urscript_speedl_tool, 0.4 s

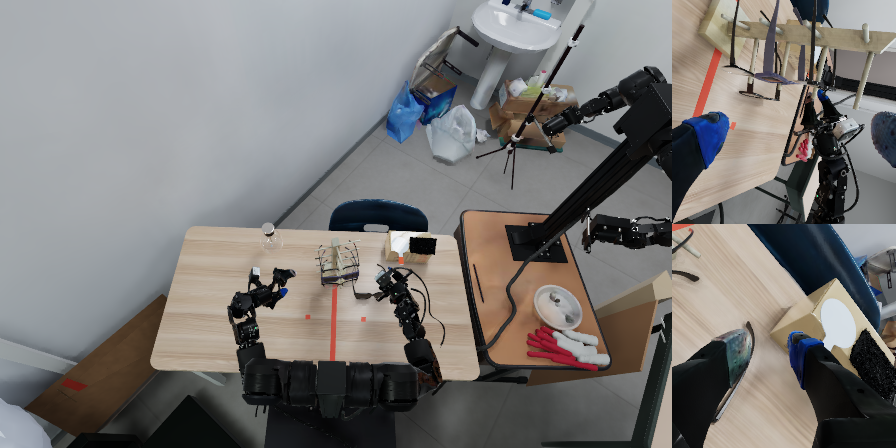R 219 1206 542, -22 44 87, 68 -57 46, 24. L -126 1120 461, 68 45 58, 36 -89 26, 92. Camera 1362, 2 85 53, 100 -3 0

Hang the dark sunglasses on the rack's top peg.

speedl(in_tool([-0.048, -0.002, 0.000, -0.02, -0.26, 0.64]), a=5) # right
rq_move(187) # right
speedl(in_tool([0.000, 0.000, 0.000, 0.00, 0.00, 0.00]), a=5) # left
rq_move(0) # left
